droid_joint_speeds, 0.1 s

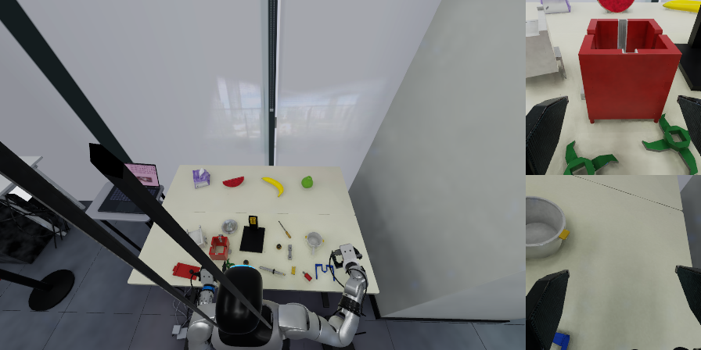R joints 3 -53 -36 6 20 28 43, 274 -400 101, 85 -1 -52, 14 -96 25, 82. L joints 31 7 6 -38 -8 9 -9, 232 182 56, 98 -4 -18, -4 -100 0, 82. Camera -76 -66 1005, 67 3 -74, 1 -100 -3

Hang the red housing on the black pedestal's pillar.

[0.00, 0.00, 0.00, 0.00, 0.00, 0.00, 0.00, 0.00, -0.03, -0.02, -0.02, 0.04, 0.03, -0.01, 0.00, 0.00]
